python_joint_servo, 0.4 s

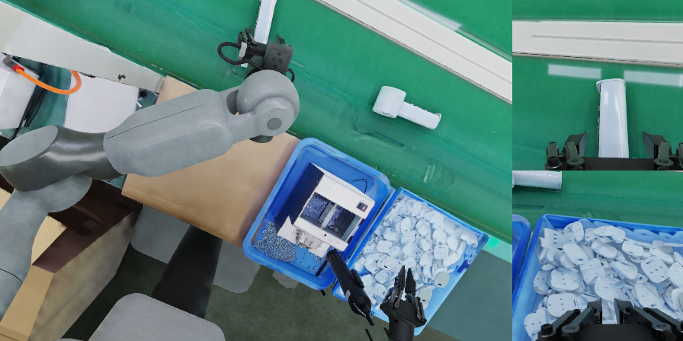R joints 29 -37 -115 125 57 -3 15, 269 -453 79, 70 -7 -71, 0 -99 11, 16. L joints 21 -78 27 -73 -87 31 -79, 606 84 35, 53 26 -81, 22 -96 -16, 64. Camera 436 30 760, -15 -9 -98, 43 -90 1
right.servo_j([0.499, -0.648, -2.001, 2.177, 0.998, -0.047, 0.264])
right.gripper.move(0.016)
left.servo_j([0.366, -1.366, 0.469, -1.271, -1.514, 0.548, -1.380])
left.gripper.move(0.064)

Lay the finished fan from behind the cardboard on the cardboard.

right.servo_j([0.375, -0.731, -1.911, 2.325, 1.062, -0.179, 0.258])
right.gripper.move(0.017)
left.servo_j([0.299, -1.349, 0.567, -1.182, -1.575, 0.487, -1.310])
